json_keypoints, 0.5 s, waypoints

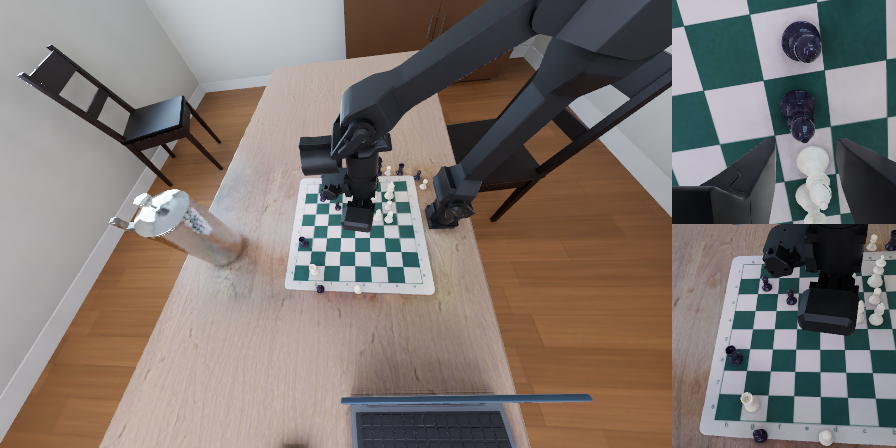R 201 -5 64, -4 -1 -100, -20 -98 2, 27. Camera 224 254 473, 10 -47 -88, -99 -2 -10
{"arm": {"points": [205.8, -3.4, 184.1, 206.0, 17.9, 63.7, 196.6, -28.0, 64.7]}}

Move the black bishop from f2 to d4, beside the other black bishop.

{"arm": {"points": [206.5, -4.4, 216.9, 207.6, 22.3, 96.4, 196.1, -34.2, 97.6]}}
